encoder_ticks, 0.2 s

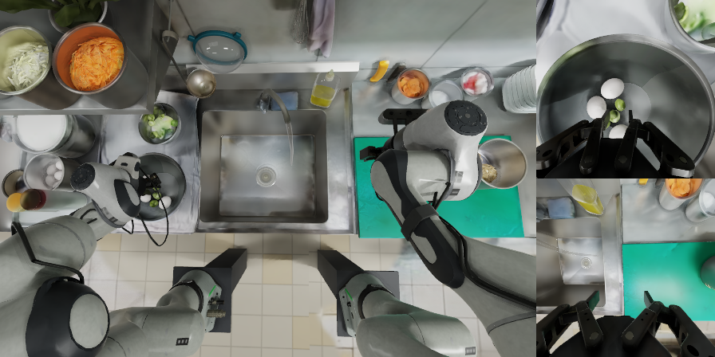R joints 3 -12 -2 -140 0 128 0, 456 -302 240, 0 1 -100, 0 -100 -1, 88. L joints 1 7 22 -153 -9 158 -4, 374 485 62, 0 -2 -100, 59 -81 2, 41. Camera 299 0 1018, 12 5 -99, 1 -100 -5
2079,1912,2023,450,2049,3501,2053,88,2064,2123,2295,302,1945,3850,1997,41

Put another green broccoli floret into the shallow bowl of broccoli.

2079,1912,2023,450,2049,3501,2053,88,2072,2177,2277,320,1910,3886,2020,41
